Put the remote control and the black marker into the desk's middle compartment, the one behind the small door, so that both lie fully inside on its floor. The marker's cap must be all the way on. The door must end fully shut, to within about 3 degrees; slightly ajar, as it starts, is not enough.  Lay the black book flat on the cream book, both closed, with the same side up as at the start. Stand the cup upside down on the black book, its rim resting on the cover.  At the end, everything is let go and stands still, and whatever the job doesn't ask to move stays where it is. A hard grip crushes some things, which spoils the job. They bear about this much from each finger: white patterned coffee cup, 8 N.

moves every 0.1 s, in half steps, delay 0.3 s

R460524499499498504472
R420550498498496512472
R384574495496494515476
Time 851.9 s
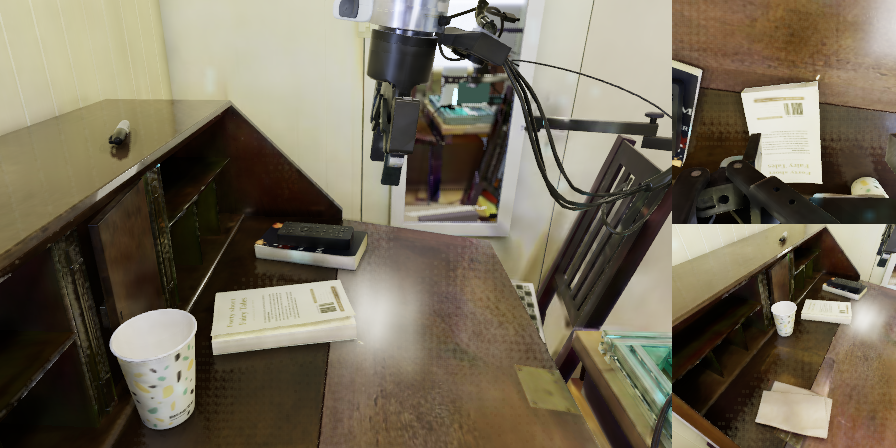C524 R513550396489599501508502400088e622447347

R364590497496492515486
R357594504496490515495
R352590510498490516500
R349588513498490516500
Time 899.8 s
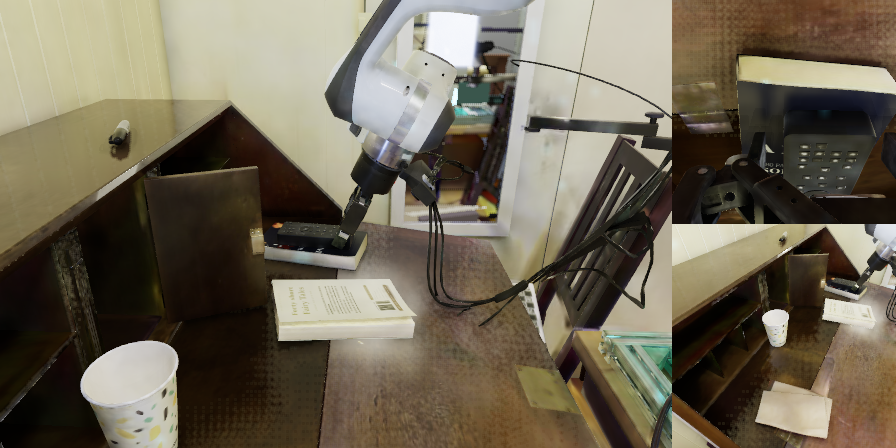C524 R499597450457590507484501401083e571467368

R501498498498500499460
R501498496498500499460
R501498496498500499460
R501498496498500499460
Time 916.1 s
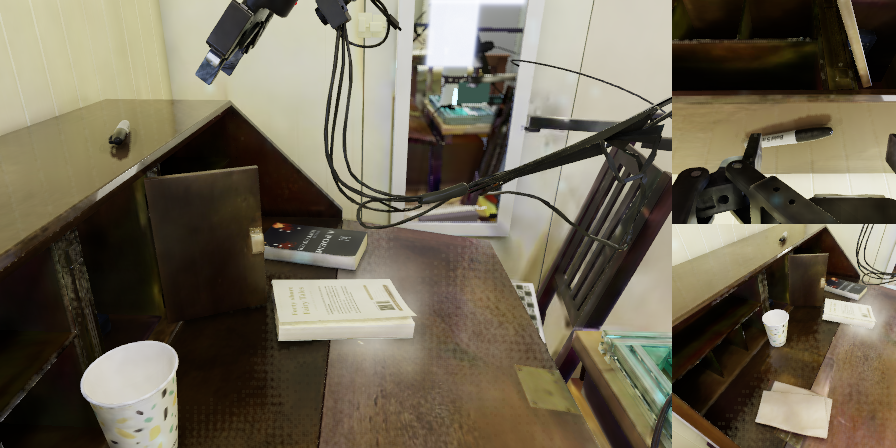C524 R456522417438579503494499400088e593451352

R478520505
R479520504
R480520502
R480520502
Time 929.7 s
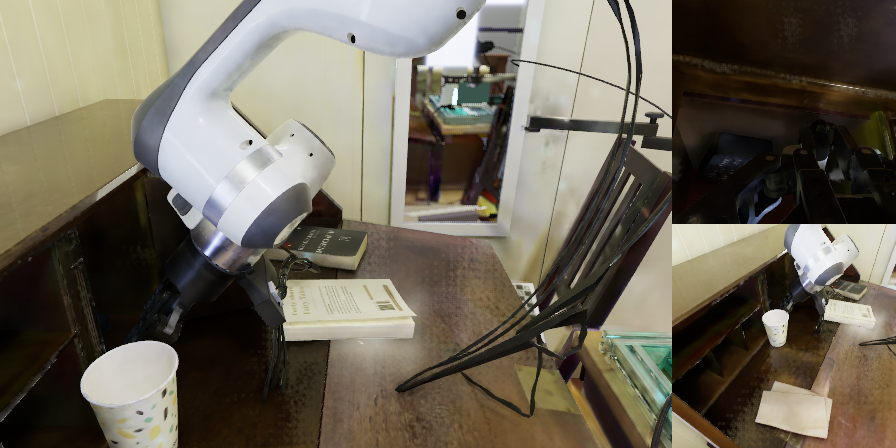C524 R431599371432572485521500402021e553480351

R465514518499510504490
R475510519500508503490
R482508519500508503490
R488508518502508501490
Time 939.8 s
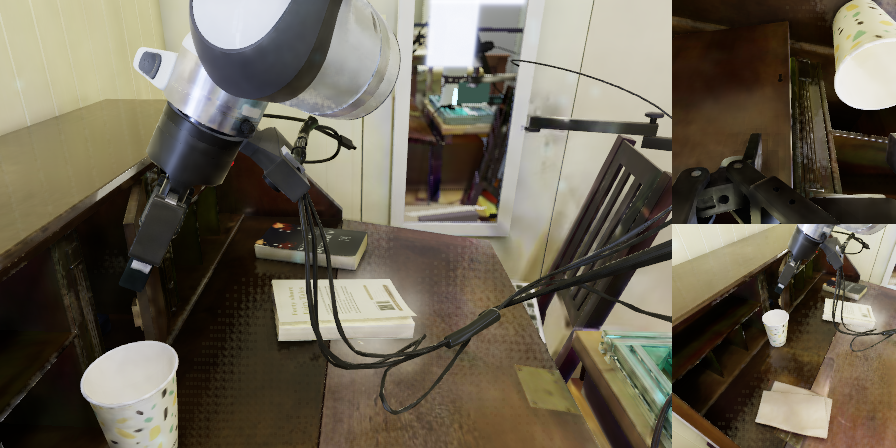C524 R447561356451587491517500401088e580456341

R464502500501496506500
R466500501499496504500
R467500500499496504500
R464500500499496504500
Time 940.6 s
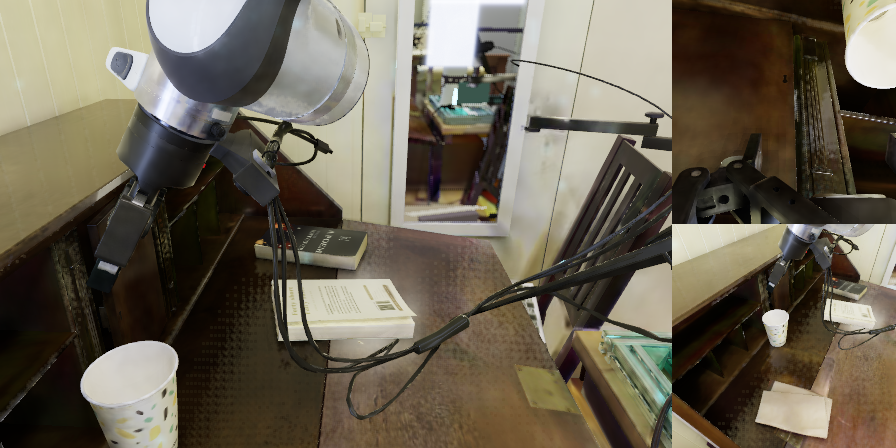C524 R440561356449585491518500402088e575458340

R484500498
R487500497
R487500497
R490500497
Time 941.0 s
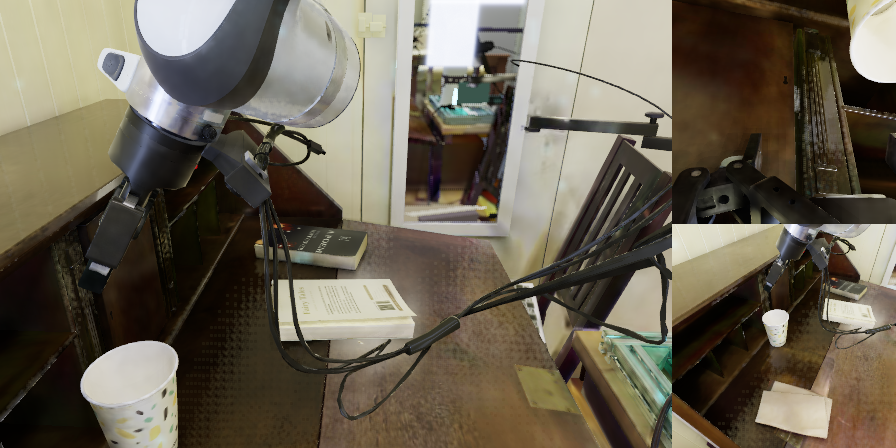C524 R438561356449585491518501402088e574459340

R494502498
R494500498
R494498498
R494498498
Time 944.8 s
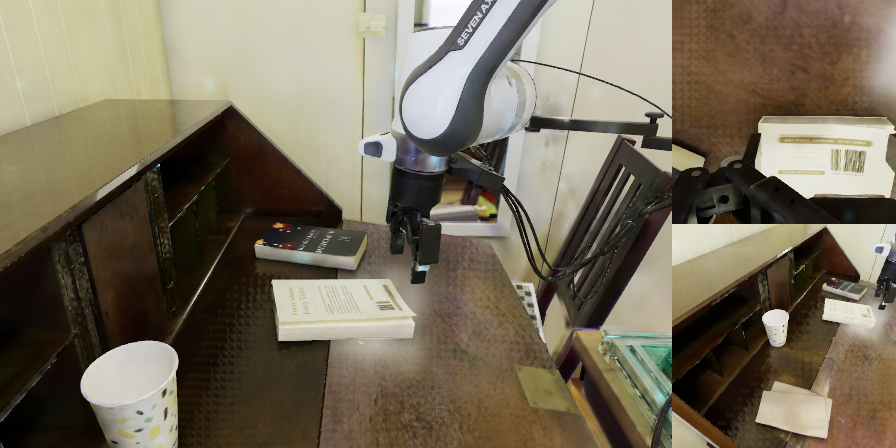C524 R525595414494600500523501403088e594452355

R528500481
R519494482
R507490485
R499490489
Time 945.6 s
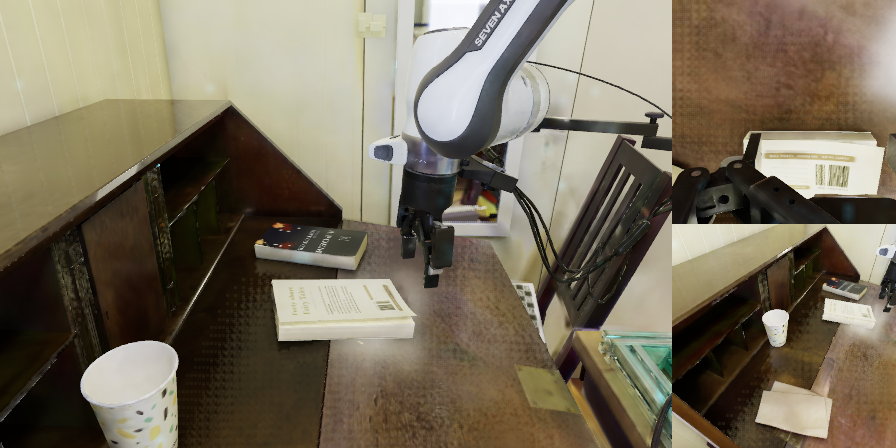C524 R530595411495600498523500403088e597451355

R499504504
R499504504
R499504504
R499504504
R499504504
R499504504
R499504504
R498540506
R499576507
R495594509
R493600509
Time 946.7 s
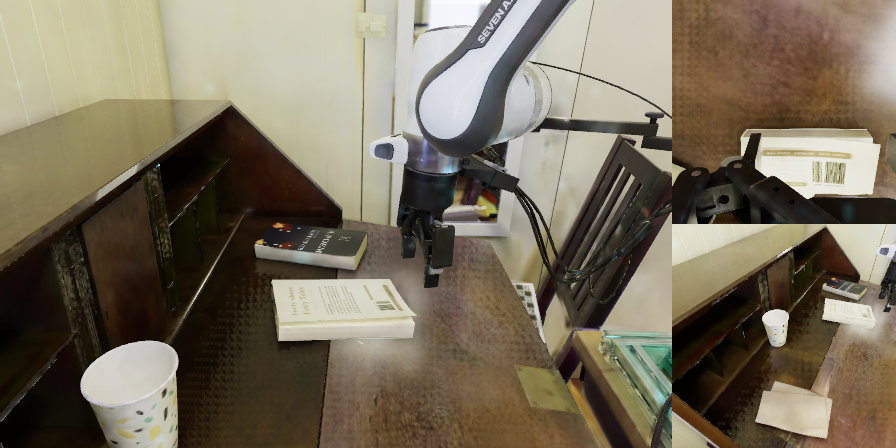C524 R530595411496600498523499403088e595451355

R477574507
R459544506
R442512502503500505500
R429494500502502507500
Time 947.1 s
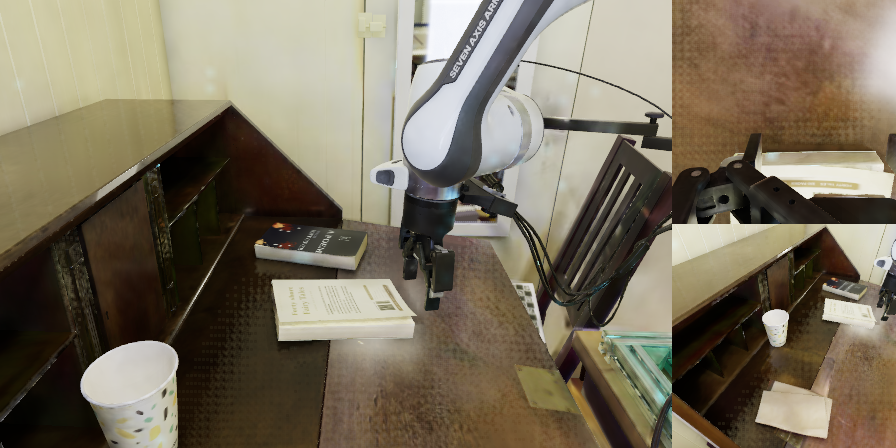C524 R531607410497600497522498403088e587454356

R422486492502504507500
R418488484501504506500
R413494477
R416500474
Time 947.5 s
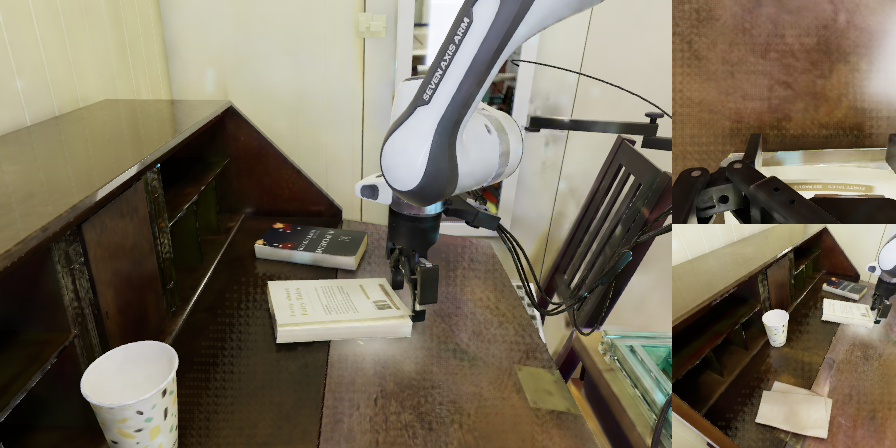C524 R524608410496600499523500403088e580457356

R423506478
R434510481498504499500
R449512487
R460514489
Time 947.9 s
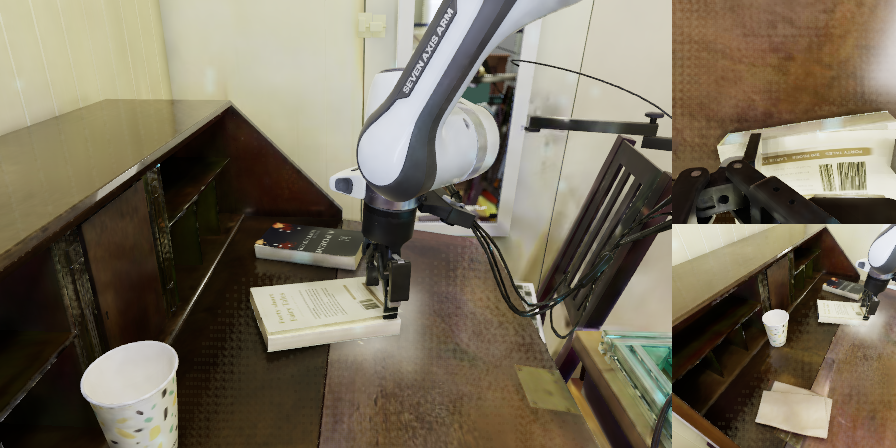C524 R512606407494600499522501402088e578458354

R473516492
R482516491
R486516492
R489518491
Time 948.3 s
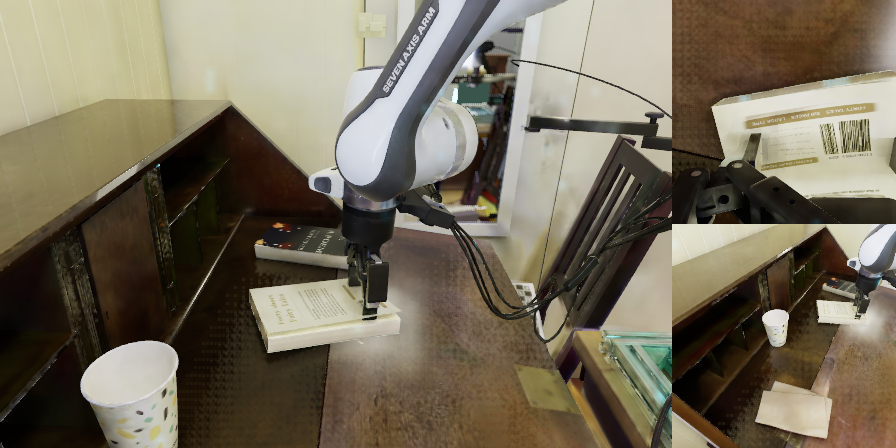C524 R507605406494600499520500402088e576459354

R489518491
R489518491
R489516491
R489516491
R489516491
R492518491
R492518491
R492518491
R492518491
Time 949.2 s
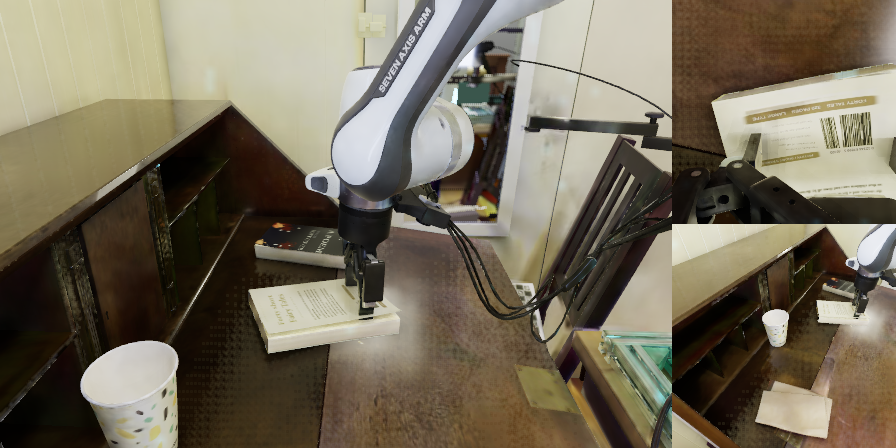C524 R506605406494600499520500402088e576459353

R499514492
R507512495
R507470495
R507426498
R489410530500522500500
R472400562501544506500
R457424593503564510500
R450454611503572510500
R444480619504578508500
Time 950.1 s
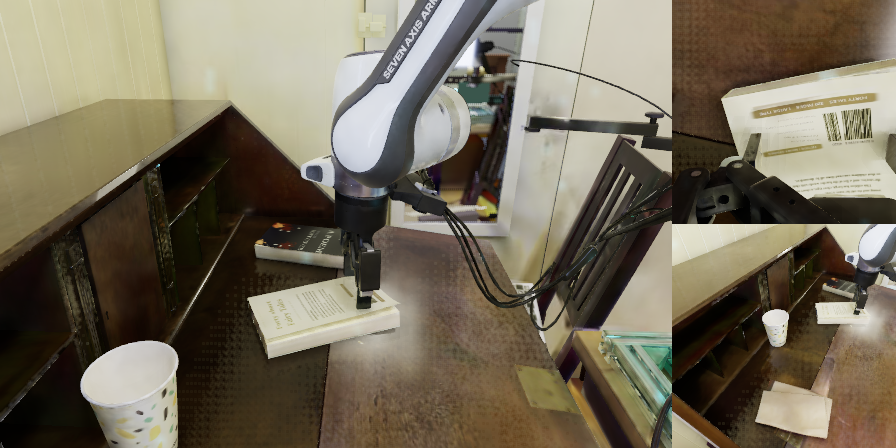C524 R504597410495600501513501401088e578458353

R439498625502580507500
R433508630502582507500
R429510635502582507500
R428510637504582508500
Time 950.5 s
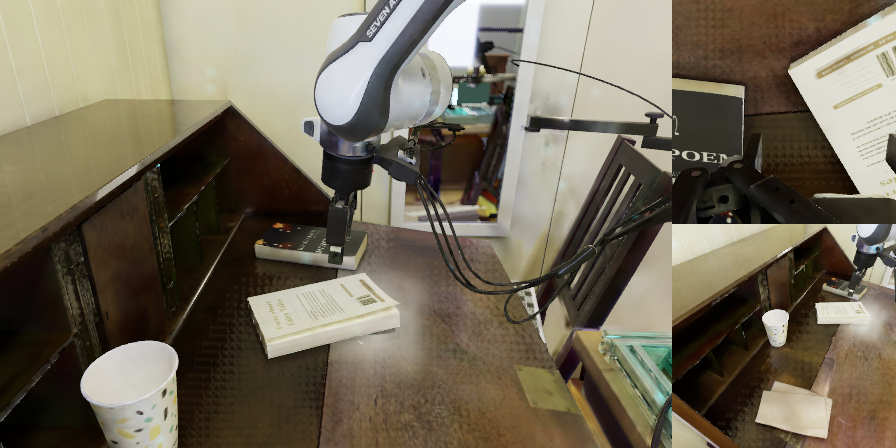C524 R498590425491599506475503403088e575460355

R426508638504580508500
R426508638504580508500
R426508638504580508500
R430508631504576508500
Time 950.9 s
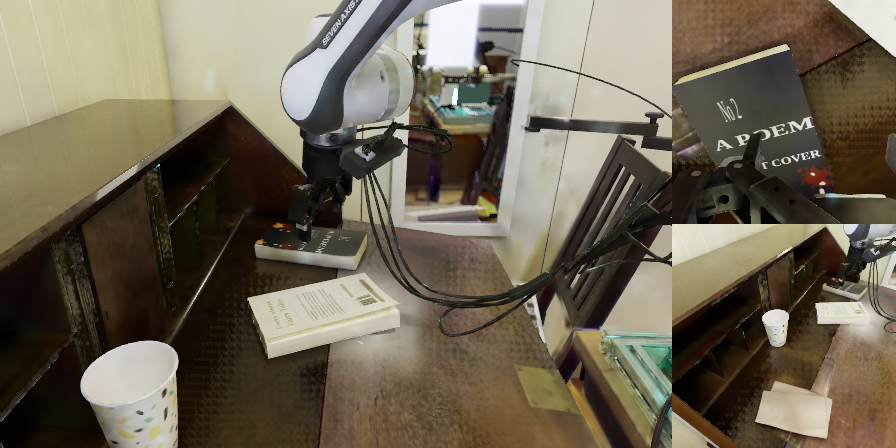C524 R489590443491599512438504421088e564469359

R433508623502570507500
R443508608502560507500
R448508594502550507500
R459506575501538506500
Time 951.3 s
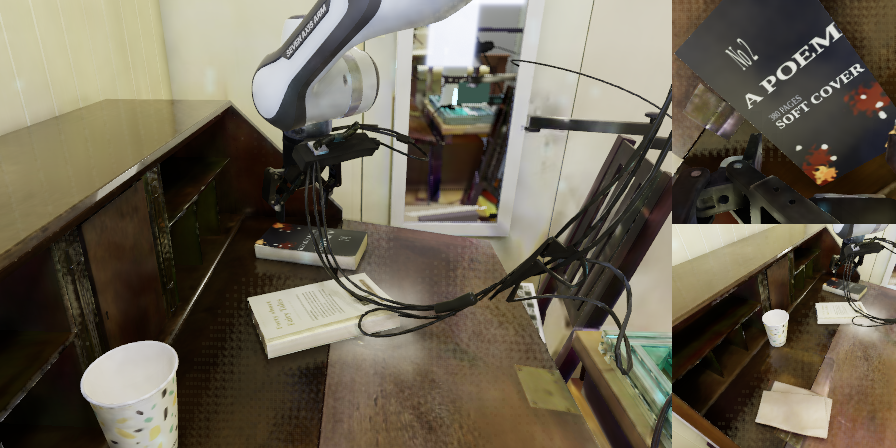C524 R480590460493598517413503451088e555481364

R468504559501528506500
R478502541499518504500
R485500529499510504500
R491500521498506503500
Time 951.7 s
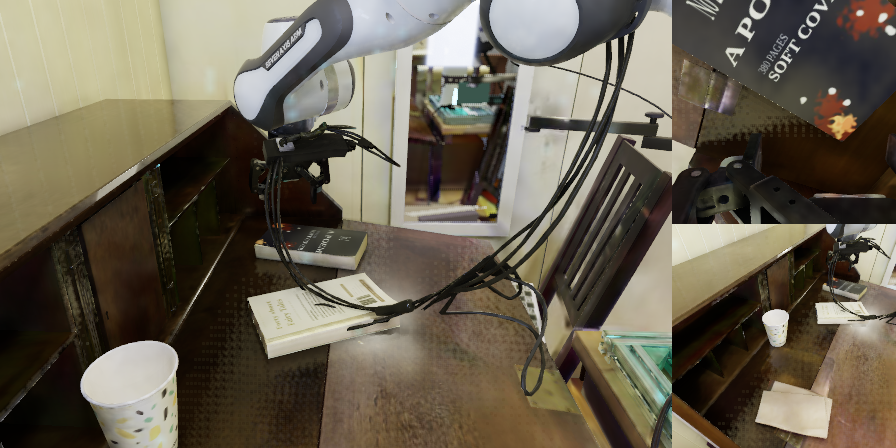C524 R475591471496598520404502471088e551491369

R495498516498504503500
R499498514
R499498514
R500498513
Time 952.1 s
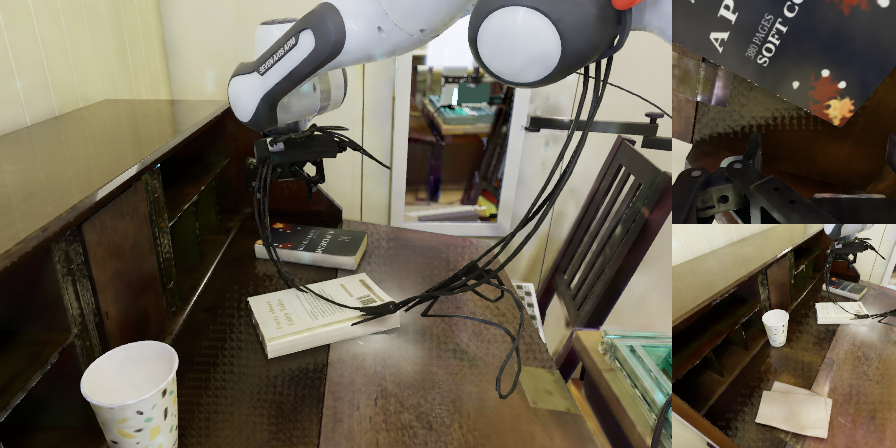C524 R473591472496598520404502474088e549495371

R501500508
hold
hold
R498502496
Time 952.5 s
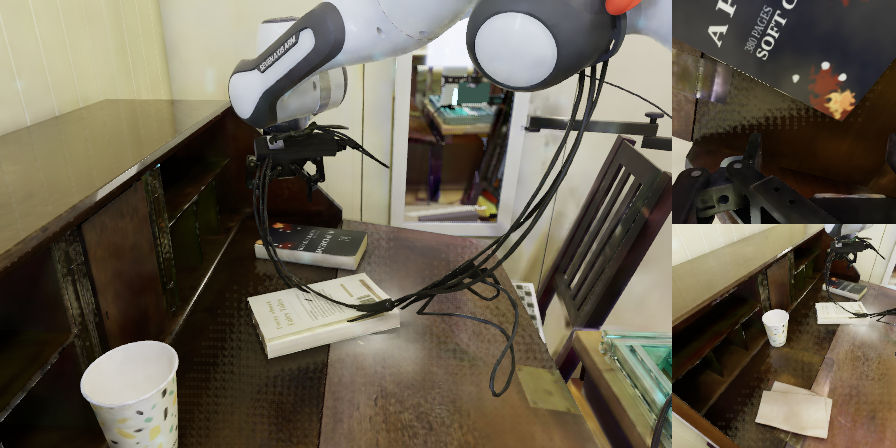C524 R473591474495598520403500475088e550496372

hold
hold
hold
hold
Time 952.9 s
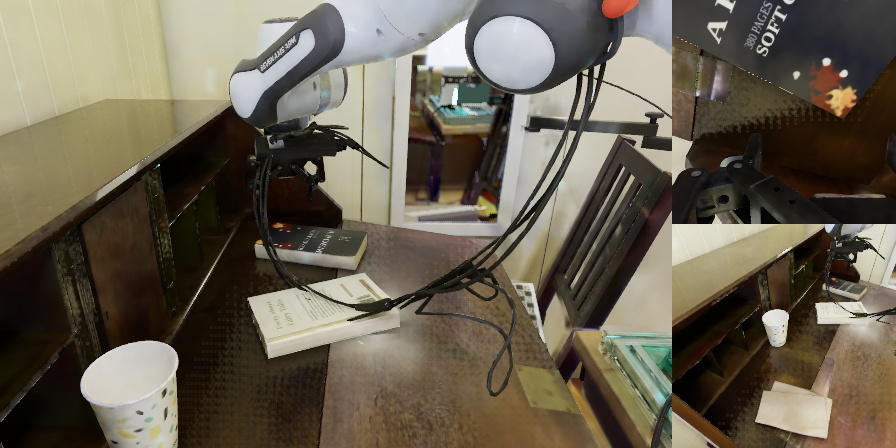C524 R473591474495598520403500475088e550495372

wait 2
R522502469498476499500
R544502441498454496500
R567504415497436495500
R580498392495428496500
R588492379494424498500
R596490372494422495500
R599488369494420495500
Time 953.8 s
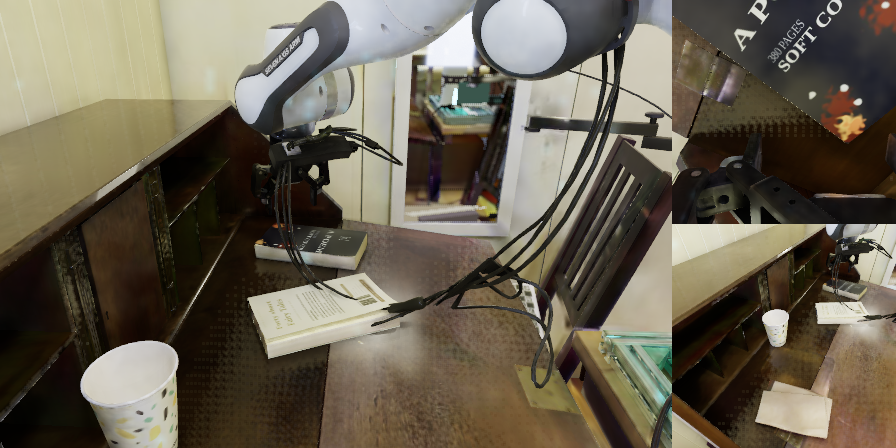C524 R478594469494598518413504451088e552490369

R600490367495418496500
R599490369495418496500
R597490370497418498500
R596490372497418498500
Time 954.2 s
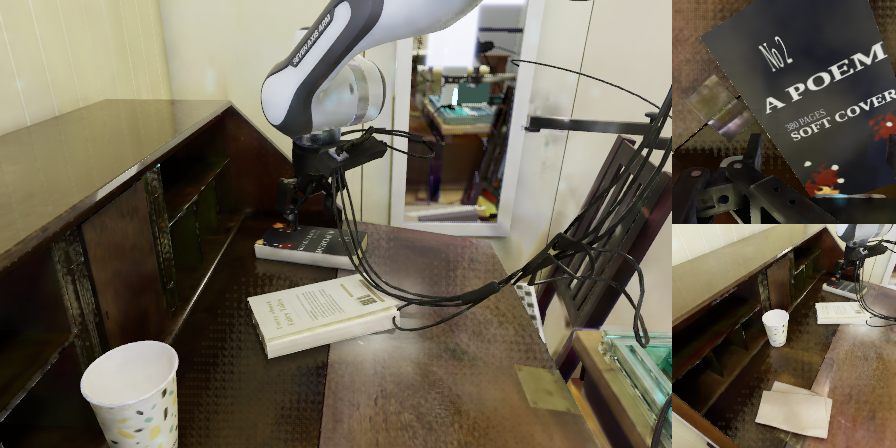C524 R489594455492599511439504421088e559477364

R594488375497418498500
R594488378497418498500
R593488382498418499500
R590488390498422499500
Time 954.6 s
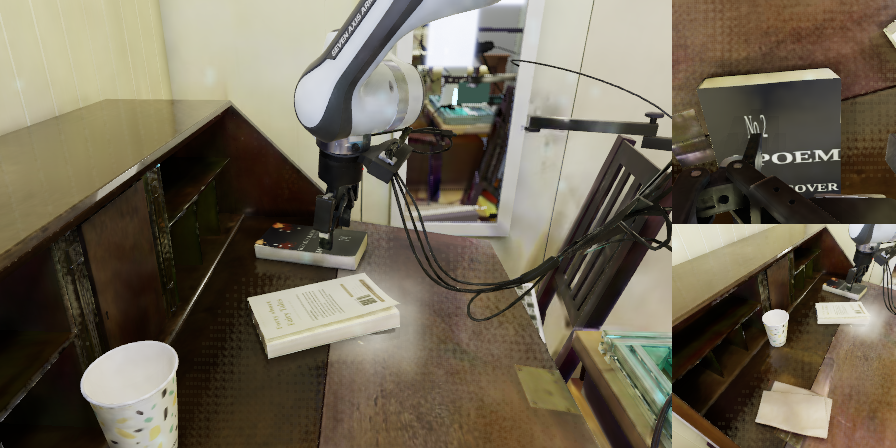C524 R500596439493600505475503403088e569466361

R585488396500426500500
R574486410500436500500
R565486421500446503500
R551486439500458503500
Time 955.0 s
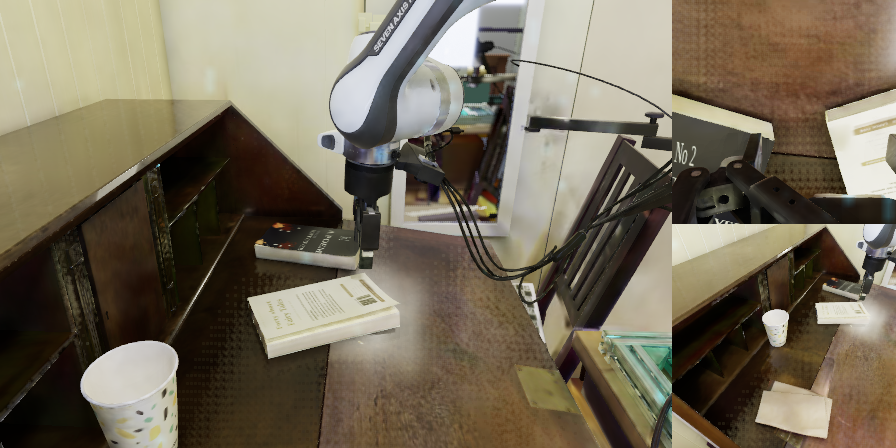C524 R512596424495600499514500401088e579459359

R540486453502468504500
R528488468502480504500
R519488479503488505500
R513490487505492504500
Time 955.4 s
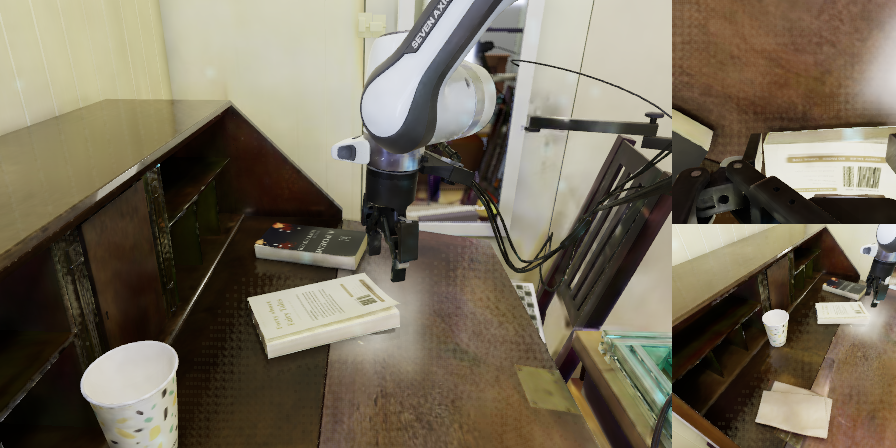C524 R519596416497600496536498407088e586455357

R510490490505494504500
R509490492505496504500
R509490492503496505500
R509490492
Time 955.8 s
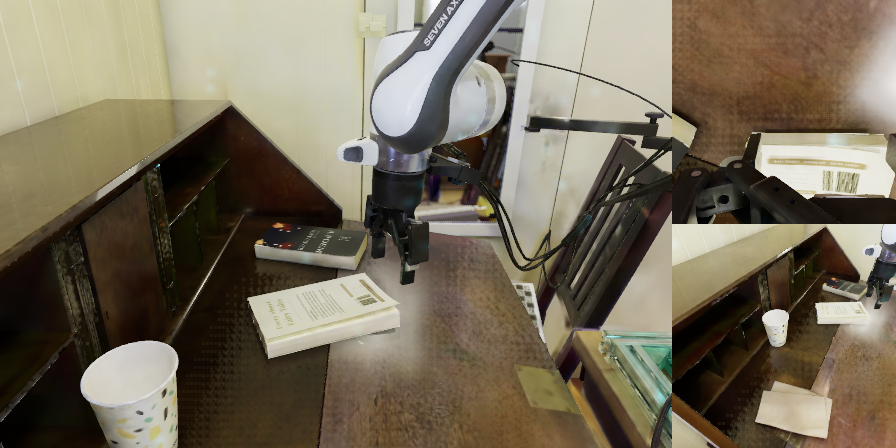C524 R520596414497600496540498408088e588454356

R506492492
R504494495
hold
hold
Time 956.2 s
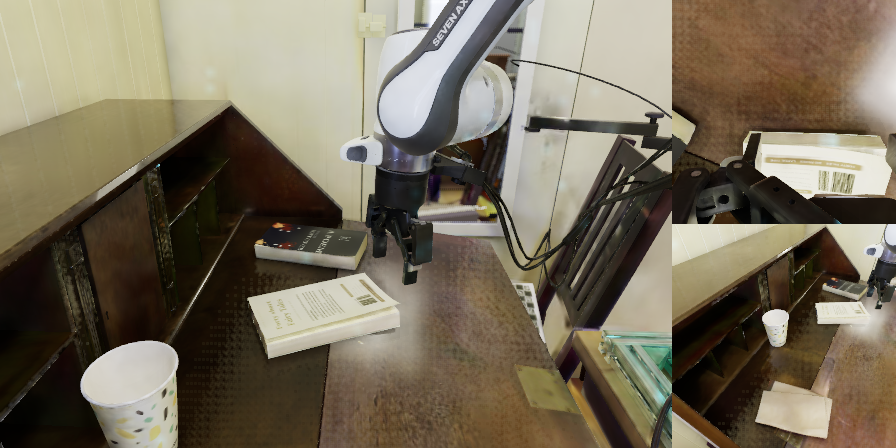C524 R521595413495600497541500409088e590453356

R499504502
R498504503
R498504503
R498504503
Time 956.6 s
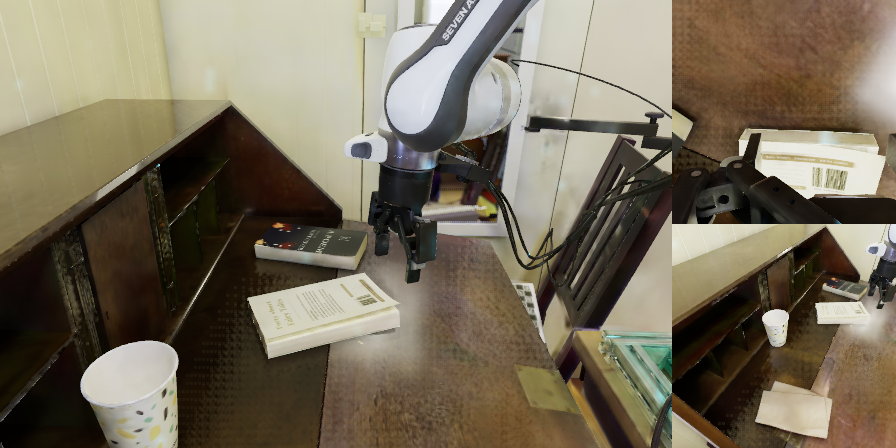C524 R521594413495600497542500409088e590453356

R498504503
R498504503
R498504503
R498504503
R499544504501506498500
R501582506501510498500
R498600503501508498500
R497604500
R480572489500510497500
R462538480498518499500
R440508470499526502500
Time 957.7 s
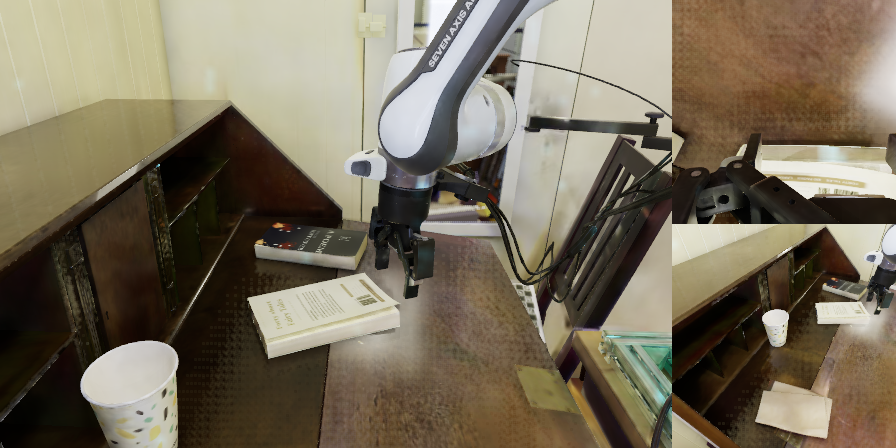C524 R522605412495600498539500408088e584456357

R427492463499534504500
R423488465499530504500
R422490469499524502500
R435492479499518502500
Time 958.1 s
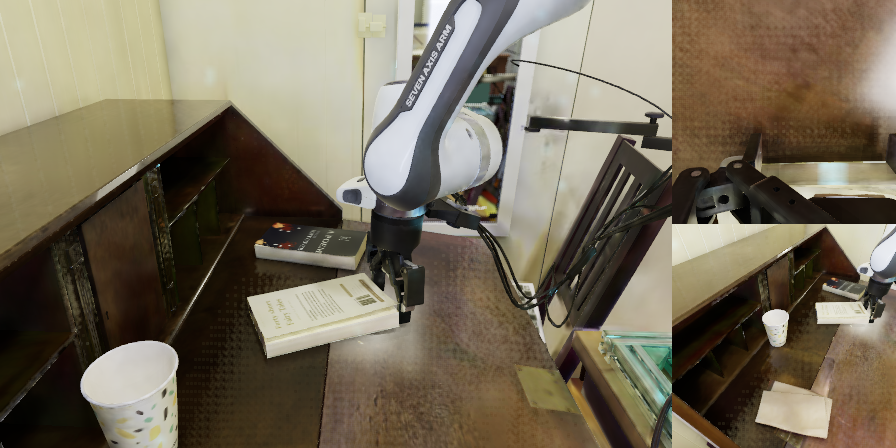C524 R517610409496600499531500405088e577459357

R450496486498514499500
R468500492497510498500
R481500495497508498500
R488500496497506498500
